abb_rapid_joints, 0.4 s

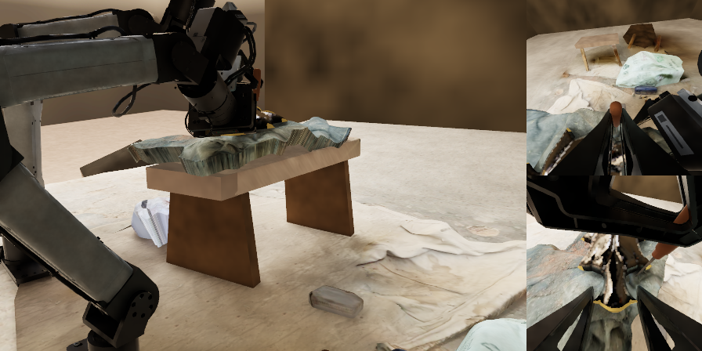R joints 8 54 60 -37 -25 -21, 284 -127 304, 72 52 -47, 62 -77 10, 57. L joints -40 96 103 -33 27 16, 322 -133 383, 33 -86 -38, -94 -33 -6, 13. Camera -189 -745 415, 64 73 -24, 75 -66 0
T_ROB_R: MoveAbsJ [7.6,53.8,59.8,-37.3,-24.7,-20.7], vmax, fine, tool0;
T_ROB_R: g_MoveTo 57.0;
T_ROB_L: MoveAbsJ [-39.9,95.5,103.2,-33.0,27.1,16.0], vmax, fine, tool0;
T_ROB_L: g_MoveTo 13.2;

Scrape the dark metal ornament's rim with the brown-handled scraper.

T_ROB_R: g_MoveTo 16.3;
T_ROB_L: MoveAbsJ [-40.1,94.6,101.8,-31.6,27.6,16.9], vmax, fine, tool0;
T_ROB_L: g_MoveTo 0.0;
